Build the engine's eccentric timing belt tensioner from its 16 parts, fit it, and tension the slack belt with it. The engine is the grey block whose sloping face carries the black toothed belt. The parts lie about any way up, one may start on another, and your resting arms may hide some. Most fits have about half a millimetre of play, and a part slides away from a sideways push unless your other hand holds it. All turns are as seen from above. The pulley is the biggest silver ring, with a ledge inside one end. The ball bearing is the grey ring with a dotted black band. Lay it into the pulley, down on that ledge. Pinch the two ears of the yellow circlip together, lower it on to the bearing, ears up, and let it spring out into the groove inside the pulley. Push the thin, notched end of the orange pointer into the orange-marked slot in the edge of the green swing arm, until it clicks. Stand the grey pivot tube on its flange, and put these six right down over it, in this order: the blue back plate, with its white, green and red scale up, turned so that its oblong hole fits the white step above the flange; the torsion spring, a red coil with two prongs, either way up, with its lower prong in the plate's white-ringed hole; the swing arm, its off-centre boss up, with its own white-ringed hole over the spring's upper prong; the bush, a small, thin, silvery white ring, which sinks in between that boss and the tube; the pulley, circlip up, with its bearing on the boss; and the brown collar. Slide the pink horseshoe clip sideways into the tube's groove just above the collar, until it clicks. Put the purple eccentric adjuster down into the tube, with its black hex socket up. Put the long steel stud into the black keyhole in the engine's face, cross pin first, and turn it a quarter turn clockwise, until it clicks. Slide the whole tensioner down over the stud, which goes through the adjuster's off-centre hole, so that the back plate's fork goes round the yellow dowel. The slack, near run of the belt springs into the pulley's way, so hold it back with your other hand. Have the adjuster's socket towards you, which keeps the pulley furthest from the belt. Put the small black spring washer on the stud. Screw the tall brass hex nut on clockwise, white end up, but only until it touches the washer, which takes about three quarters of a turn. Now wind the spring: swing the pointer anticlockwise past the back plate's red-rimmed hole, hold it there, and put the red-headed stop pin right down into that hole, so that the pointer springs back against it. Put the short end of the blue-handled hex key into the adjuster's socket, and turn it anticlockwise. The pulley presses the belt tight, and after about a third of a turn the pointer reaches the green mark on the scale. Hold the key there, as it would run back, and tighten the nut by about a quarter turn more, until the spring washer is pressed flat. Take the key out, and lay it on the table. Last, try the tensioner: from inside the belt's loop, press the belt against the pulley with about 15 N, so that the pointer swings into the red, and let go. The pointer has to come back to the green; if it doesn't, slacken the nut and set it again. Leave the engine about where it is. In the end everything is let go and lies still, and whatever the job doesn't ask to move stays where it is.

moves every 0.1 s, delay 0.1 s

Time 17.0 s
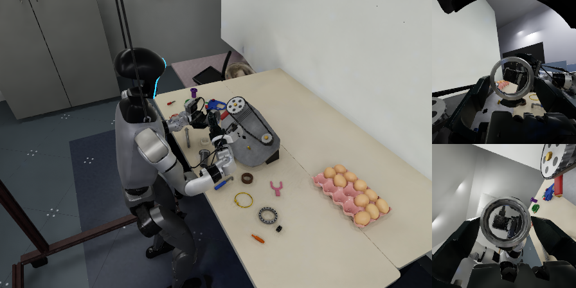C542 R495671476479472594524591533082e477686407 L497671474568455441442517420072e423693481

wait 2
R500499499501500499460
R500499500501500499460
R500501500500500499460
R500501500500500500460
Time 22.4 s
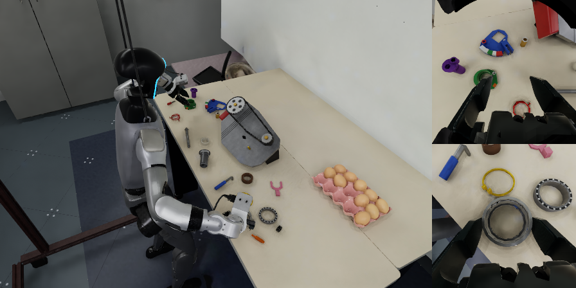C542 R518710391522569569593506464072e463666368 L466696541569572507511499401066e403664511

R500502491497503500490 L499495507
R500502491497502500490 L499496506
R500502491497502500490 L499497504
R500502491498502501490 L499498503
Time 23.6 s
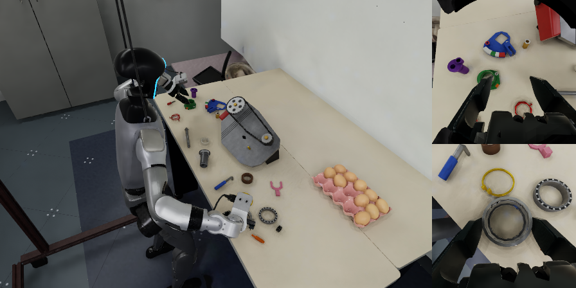C542 R518710391523569568593505464072e463666368 L466695542570571509513500401066e403664511

R500503490497502501510
R500502490498502501508
R501501491498502500500
R500501492498502500500
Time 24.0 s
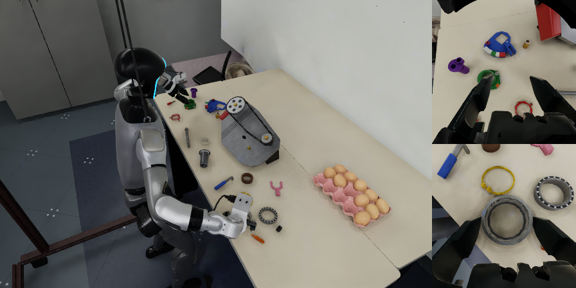C542 R518711391522570568593506464080e464666368 L466695543570571510513500401066e403664511

R501501493498502500500
R501500492498502500500
R501501492498502500500
R500501492498502500500
R500501492497502500500
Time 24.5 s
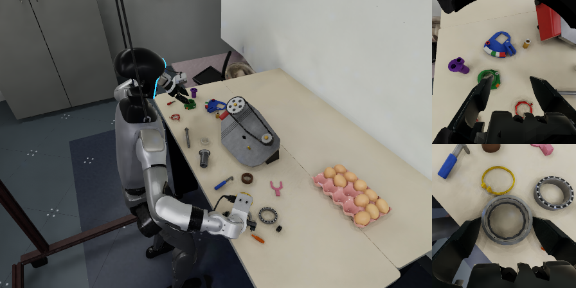C542 R518711391522570568593506464080e464666368 L466695543570571510513500401066e403664511

R500500492497502500500
R500501492497503500500
R501501491497503500500
R501500491498503500500
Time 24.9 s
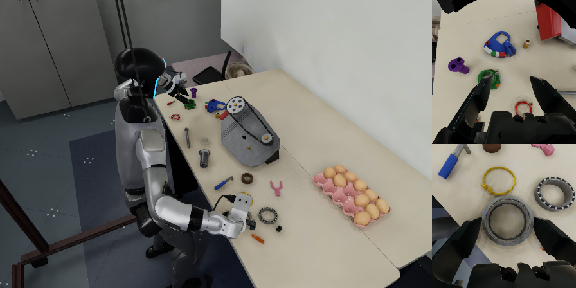C542 R518711391522570568593506464080e463666368 L466695543570571510513500401066e403664511

R501500491498502500500
R501500491498503500500
R501501491498503500500
R501500491498503500500
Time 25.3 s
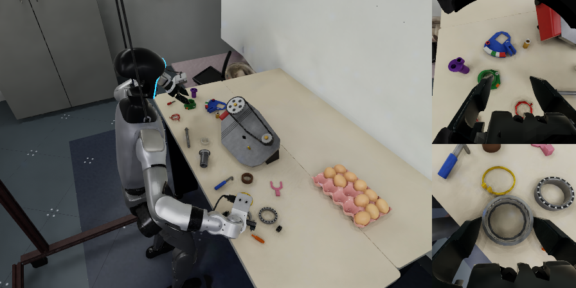C542 R518711391522570568593506464080e463666368 L466695543570571510513500401066e403664511

R501500491498502500500
R501500492498502500500
R501492493498503500500
R501483494498503500500
R513478497498511499500
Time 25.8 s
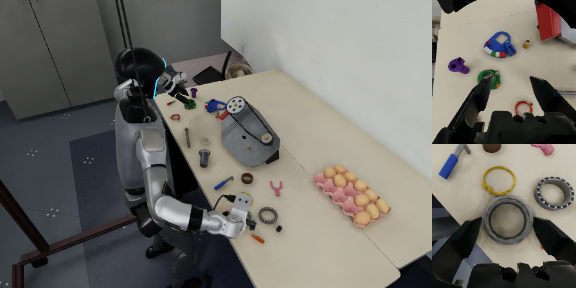C542 R517709391521570568593507464080e464665368 L466695543570571510513500401066e403664511

R527478500498519498500
R537487502498527499500
R543493501498531499500
R540499500498531500500
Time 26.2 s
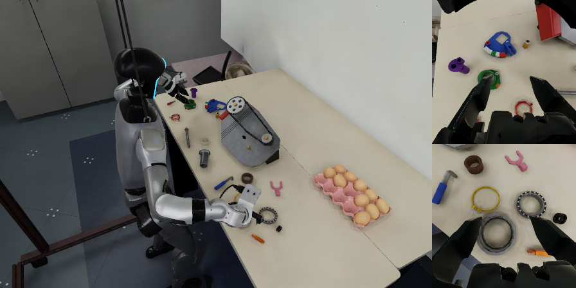C542 R530703395540569560581503442080e466664369 L466695543570571510513500401066e403664511

R534504497498529501500
R526504495497524501500
R520503493497519501500
R511503491497512501500
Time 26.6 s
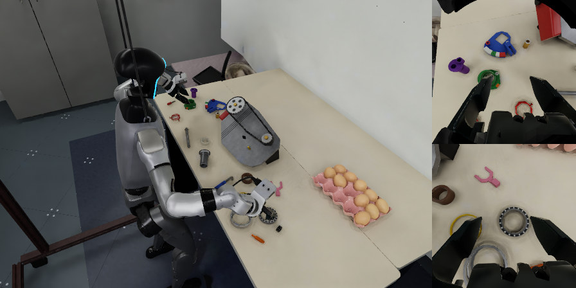C542 R540703397555569547562504422080e472667373 L466695543570571510513500401066e403664511

R505502490497506501500
R501501489498504501500
R501500491498503500500
R502498491498502499500
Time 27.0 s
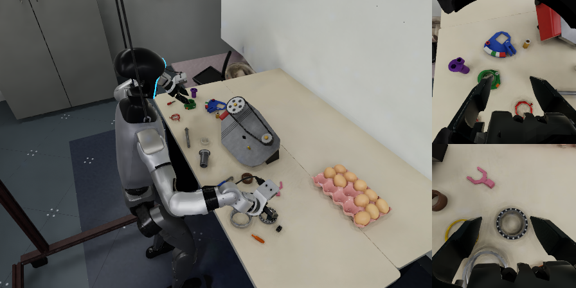C542 R541704397555571544559504420080e473668374 L466695543570571510513500401066e403664511

R502498491498502499500
R502498492498502499500
R502498491498503500500
R502498491498503500500
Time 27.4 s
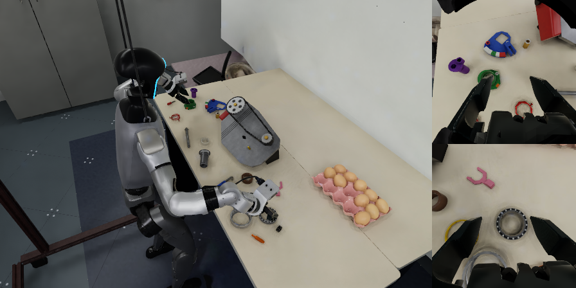C542 R541704397556570544559504420080e473668374 L466695543570571510513500401066e403664511

R502498491498502499500
R502498492
R502498491498502499500
R502499491498503500500
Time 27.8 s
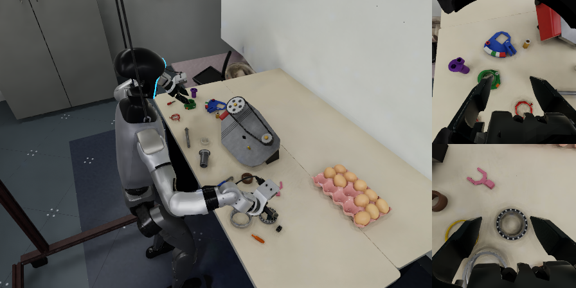C542 R541704397556570544559504420080e473668374 L466695543570571510513500401066e403664511

R502499491498503500500
R502499491498503500500
R501499491498502499500
R502498491498502499500
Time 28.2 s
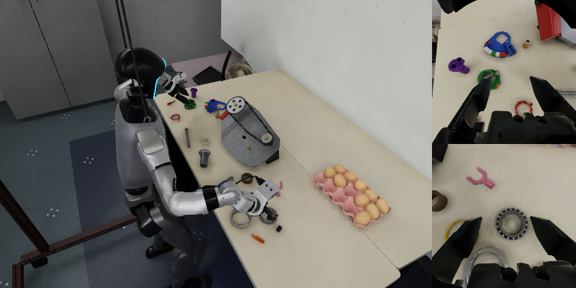C542 R541704397555571544559504419080e473668374 L466695543570571510513500401066e403664511

R503503488
R505507485498503499500
R505511486498503499500
R503512488498502499500
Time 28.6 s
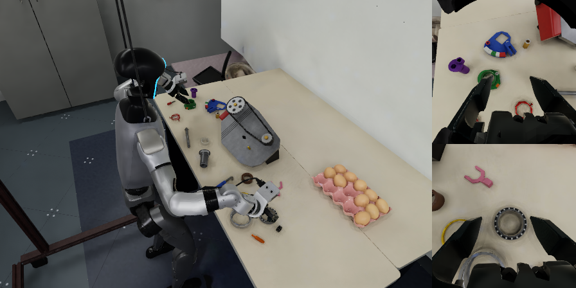C542 R541707396556570544559504419080e473669374 L466695543570571510513500401066e403664511

R502510490
R502508491498502499500
R502505491497502500500
R502502491497502500500
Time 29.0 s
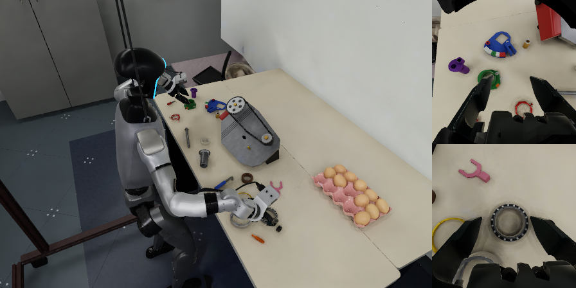C542 R542710396556570545559505419080e473670375 L466695543570571510513500401066e403664511

R502500491497502500500
R502499490498502499500
R502498491498502499500
R502498491498502499500
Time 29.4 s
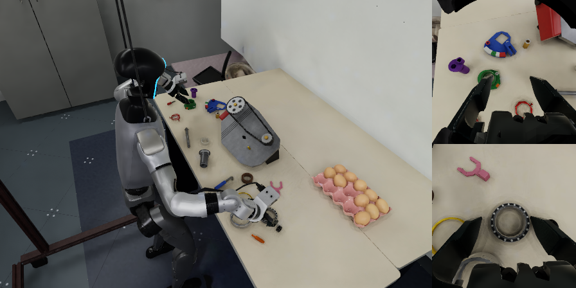C542 R542710396556570545559505419080e473670375 L466695543570571510513500401066e403664511

R501499490497502500500
R501499490497502500500
R501499490497502500500
R502499490497502499500
R502499490497502499500
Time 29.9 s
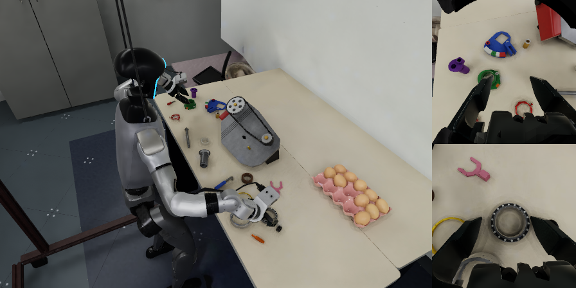C542 R542710395556570545559504420080e473670375 L466695543570571510513500401066e403664511

R501499492498502499500
R501499493
R501499494
R501499494
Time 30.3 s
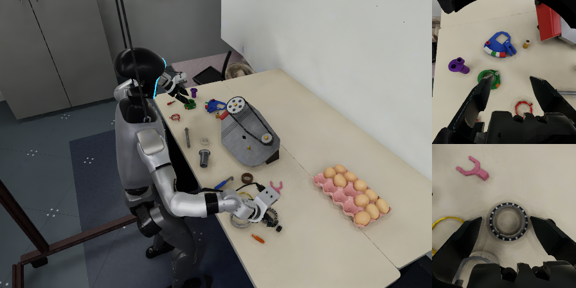C542 R542710395556570544559503419080e473670375 L466695543570571510513500401066e403664511

R501499494
R501499494
R501499494
R501499494
R501500494
R500500495
R500500495
R500500495
R501499495
R501499496
R501500495
R501499495
R501499495
R501499496
R501499496
R501499496
R501499496
R501499496499501500460
R501499496499501500460
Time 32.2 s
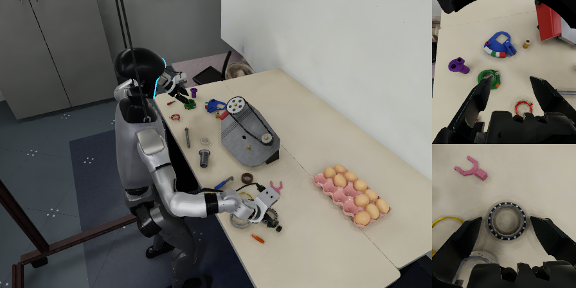C542 R542710394556570543559503419067e473670375 L466695543570571510513500401066e403664511

R501499496499501500460
R501499497500501500460
R501499497500501500460
R501499498500501500460
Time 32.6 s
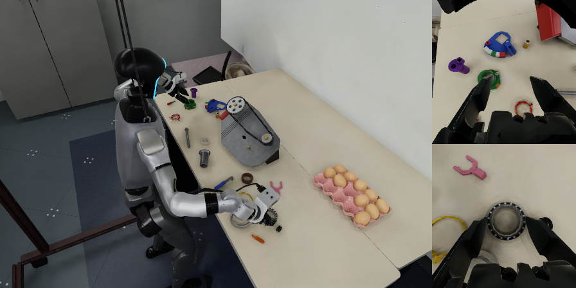C542 R542710394556571543558503419062e473670375 L466695543570571510513500401066e403664511

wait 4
R500491499
R500484499
R489479500499498501490
R477481501498496504490
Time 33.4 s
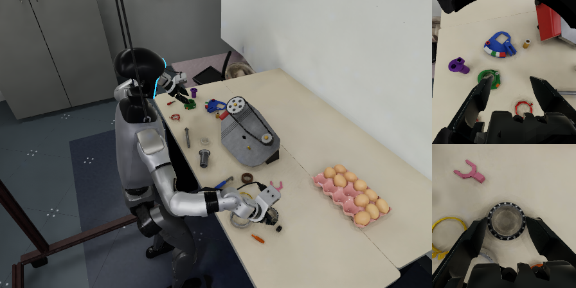C542 R541706392556572541558502418062e471668373 L466695543570571510513500401066e403664511

R461485497498496505490
R452487495498496504490
R451488492499496502490
R457485493500496499490
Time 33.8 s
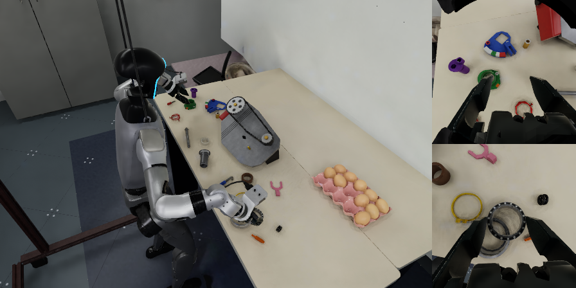C542 R525703389549578539561502421062e462664367 L466695543570571510513500401066e403664511

R466488494
R472489494501498499490
R486495499
R496501503
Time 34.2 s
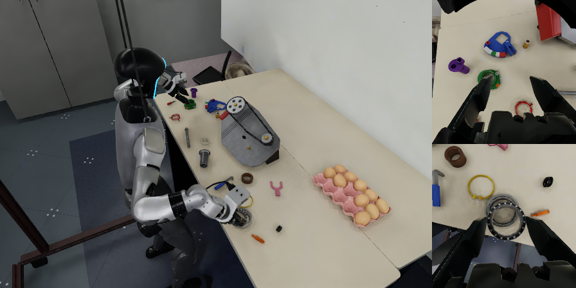C542 R514700386548578541563502422062e452663364 L466695543570571510513500401066e403664511

R500504503
R498505501
R497504499
R497503499
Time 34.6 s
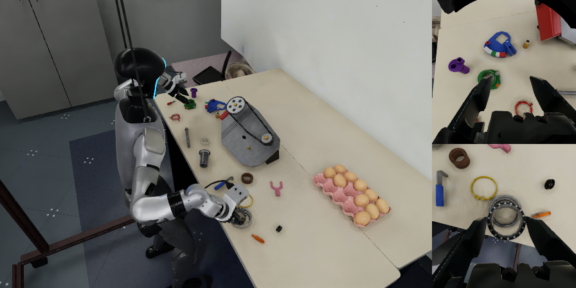C542 R515700388548577542564502423062e452663364 L466695543570571510513500401066e403664511

R497503499
R497503499
R497503498
R498502498
R497503499
R497503498
R497503498
R497503499
R497503499
R497503499
R497503498
R497503498
R497503499
R502504502
R506506506
R508508507
R506510506500501503490
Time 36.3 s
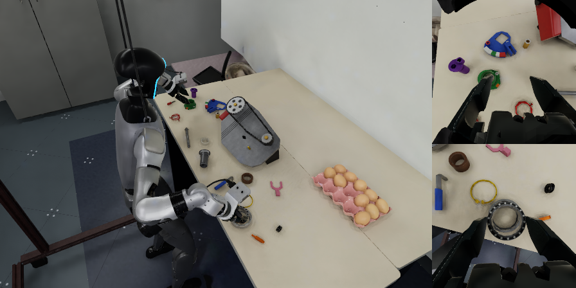C542 R517700389549576542564502423062e453664365 L466695543570571510513500401066e403664511

R502510503500501503490
R499509500
R497508499
R498507499
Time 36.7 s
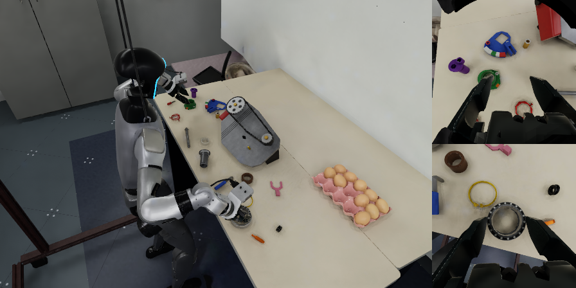C542 R518703391548577542563503423062e456665366 L466695543570571510513500401066e403664511

R498505499
R498504499
R498503499
R498503498
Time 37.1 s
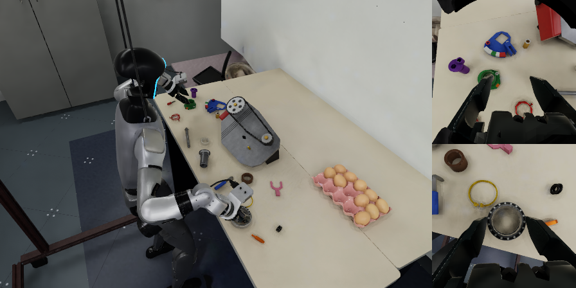C542 R518704391547577542563503423062e456665366 L466695543570571510513500401066e403664511

R498503499
R498503499
R498503499
R498502499
R498502499
R499502499
R499502499
R499502499
R498502498
R499502498
R499501499
R499501498
R499501499
R499501499
R499501499
R499502499
R499504499499501501490
R500504499
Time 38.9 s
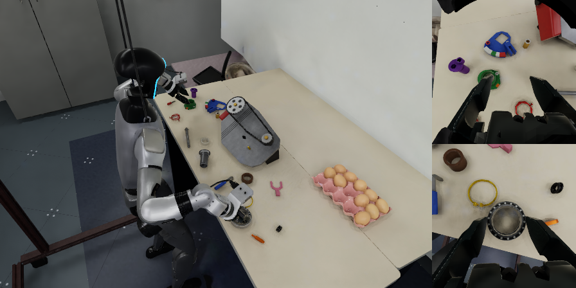C542 R518704391547577542563503423062e456665366 L466695543570571510513500401066e403664511

R501504500
R501504500500500499490
R500503500501500498490
R500502500502500497490
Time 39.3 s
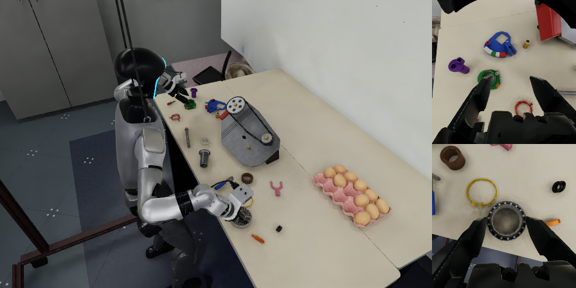C542 R519705391548577542563503422062e456666366 L466695543570571510513500401066e403664511

R499502499503500496490
R500502499504500495490
R500501498504500495490
R500502498503500496490
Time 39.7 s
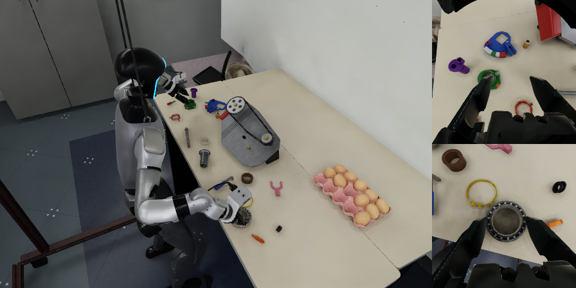C542 R518706391551573545563503422062e453667366 L466695543570571510513500401066e403664511

R499502498
R500502499
R499502499
R498502499
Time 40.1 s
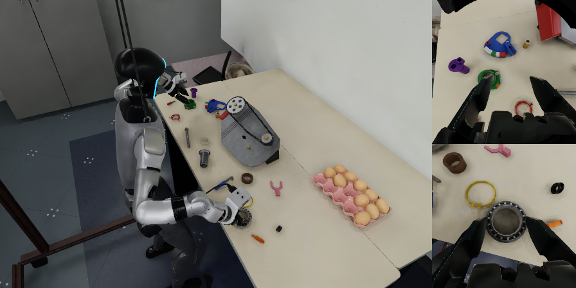C542 R519706391554571546563503422062e452668367 L466695543570571510513500401066e403664511

R498501500
R498501500
R498501500
R498501500
R498501500
R498501500
R498501500
hold
R499501500500500500514
R499501500500500500508
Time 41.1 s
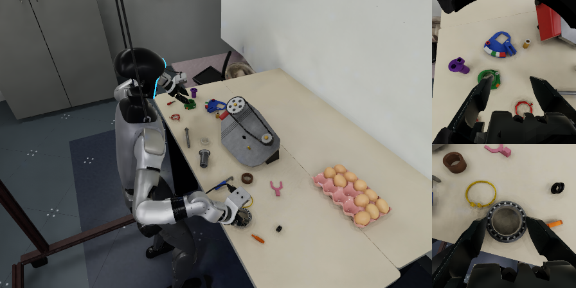C542 R519706391554571546563503422063e452668367 L466695543570571510513500401066e403664511

R499501500500500500506
hold
hold
hold
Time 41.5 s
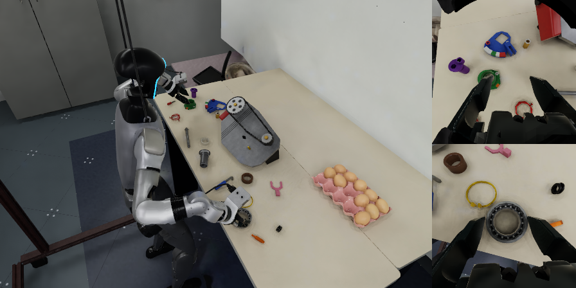C542 R519706391554570546563502422071e451668367 L466695543570571510513500401066e403664511

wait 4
R500491499
R500481500
R494469504501502500466
R488462510502503499466
R483470522501508499480
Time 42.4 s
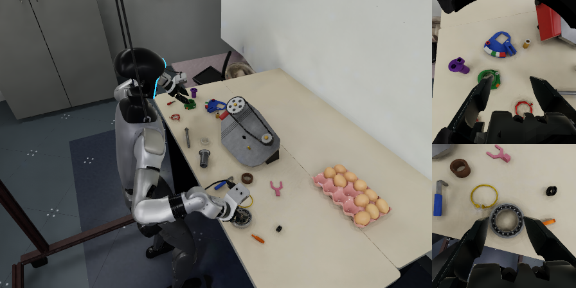C542 R517700391554571545562503422049e452668367 L466695543570571510513500401066e403664511

R481481533501511499500
R491503537501509500500
R501523531498506502500
R506529522497504503500e508514513
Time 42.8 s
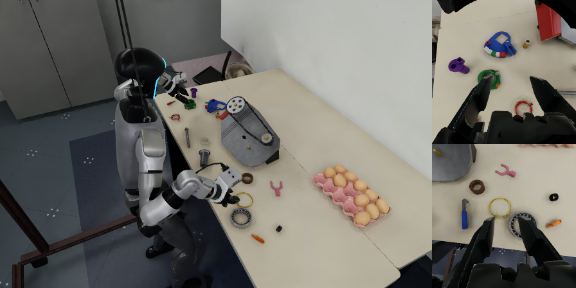C542 R514696403561569539551504414038e454677372 L466695543570571510513500401066e403664511

R507524519498502501500e504506506
R503513514
R502506509
R501501505
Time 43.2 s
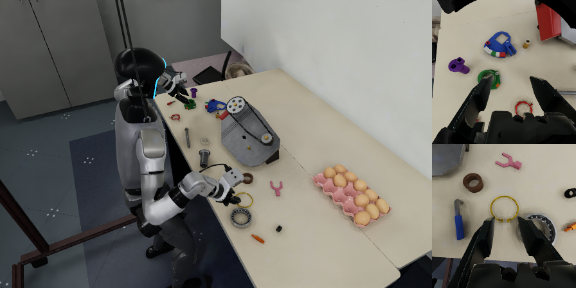C542 R516702407561570536549502413038e455680375 L466695543570571510513500401066e403664511

R501500503
R501500503
R500500503
R500499503
R501499503
R501499503
R501499503
R501499503
R501499503
R501499503
R501499503
R501499503
R501499503
R501499503
R501505502
R501511502
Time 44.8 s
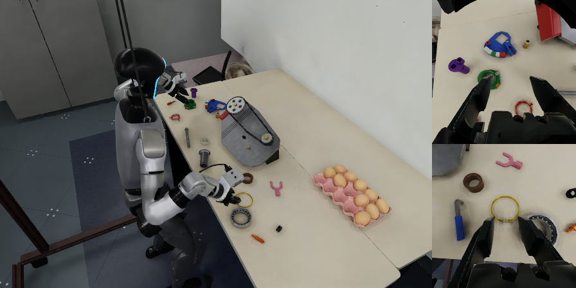C542 R516703407561570536549503413038e455680375 L466695543570571510513500401066e403664511

R501515501
R502514502
R502511503
R502508503
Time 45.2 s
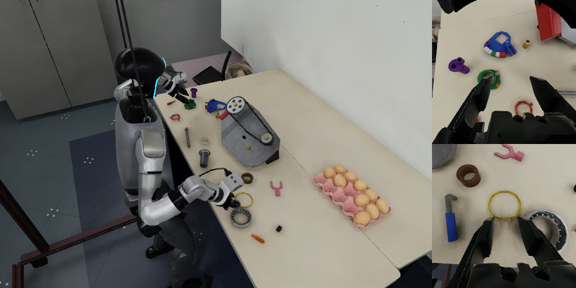C542 R516708407562570536549502413038e452679374 L466695543570571510513500401066e403664511

R500506502
R500504502
R500501503
R500500503
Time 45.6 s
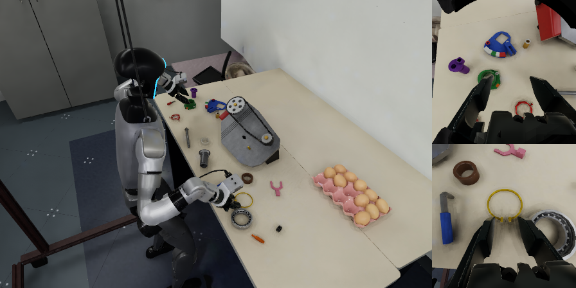C542 R516710407561570536549502413038e452679374 L466695543570571510513500401066e403664511

R500500502
R500500502
R500500502
R501500502
R501499502
R500499502
R500499503
R500499503
R500499503
R501499503
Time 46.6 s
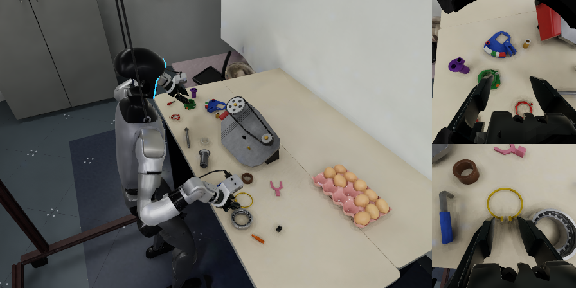C542 R516710407561571536549502413038e452679374 L466695543570571510513500401066e403664511

R501499503
R501499503501499500462
R501499503501499500462
R501499503501499500477
R501498503500499499493
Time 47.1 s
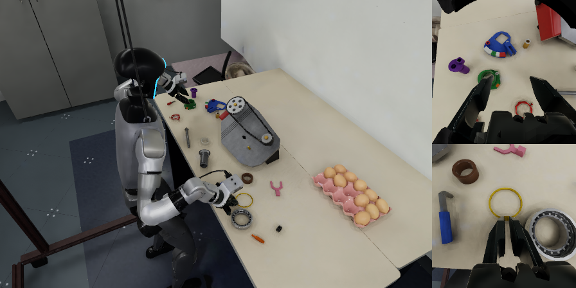C542 R516710407561571536548502413007e452679374 L466695543570571510513500401066e403664511

R501499503500499499493
R501498503500499500493
R501498503
R500499503
R501499503
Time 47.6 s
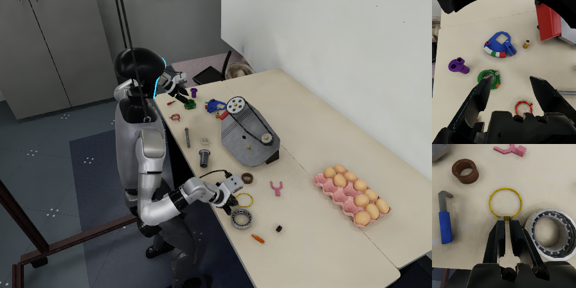C542 R516710407561571535549502413007e452679375 L466695543570571510513500401066e403664511

R501498503
R501499503
R501499503
R501498503
R501498503
R501499503
R501498503
R501498503
R501499503
R501499503
R501489503
R501479502
R498469491499497500493
R494467478496496501493
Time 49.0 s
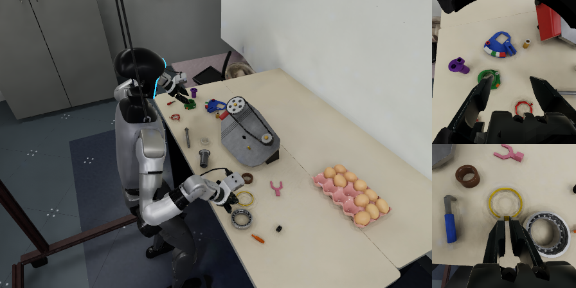C542 R516706406561571535549502413007e453678374 L466695543570571510513500401066e403664511

R485473461495499504493e486462472
R478480452497503506493e472457473
R478490459501507505493
R484493470503508501493
